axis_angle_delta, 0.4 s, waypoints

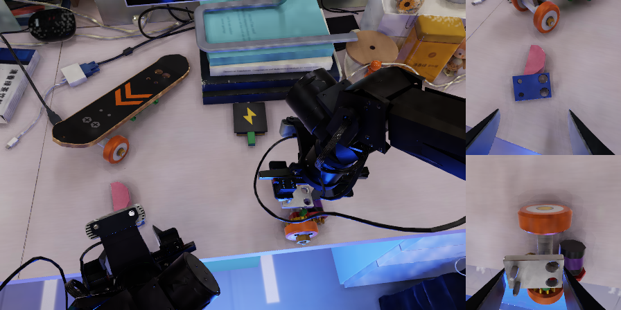R 294 -112 65, 0 20 -98, 0 -98 -20, 54. L 253 155 49, 77 25 -59, 30 -95 -2, 67. Camera 77 17 605, 49 -5 -87, -11 -99 0

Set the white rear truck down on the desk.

right position: 0.0 0.0 0.0; rotation: -0.84 0.37 0.40 0.6; gripper: 1.3
left position: 0.6 0.9 -0.9; rotation: 0.08 -0.71 0.69 6.5; gripper: 6.8
